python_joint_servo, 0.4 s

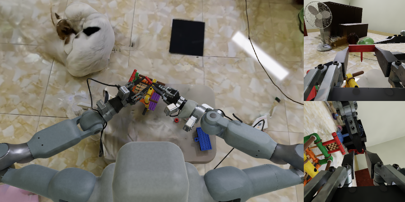R joints -10 17 -52 127 -12 2 16, 440 -21 300, 60 80 0, 21 -16 96, 21. L joints 12 -19 51 -125 -65 -16 -6, 458 10 300, 62 -78 1, -78 -62 6, 45. Camera -4 -2 1285, 35 -1 -94, -1 -100 0
right.servo_j([-0.175, 0.292, -0.915, 2.217, -0.205, 0.029, 0.280])
right.gripper.move(0.021)
left.servo_j([0.210, -0.337, 0.882, -2.189, -1.142, -0.274, -0.101])
left.gripper.move(0.045)

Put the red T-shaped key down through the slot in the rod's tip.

right.servo_j([-0.164, 0.334, -0.909, 2.199, -0.200, 0.004, 0.262])
left.gripper.move(0.034)
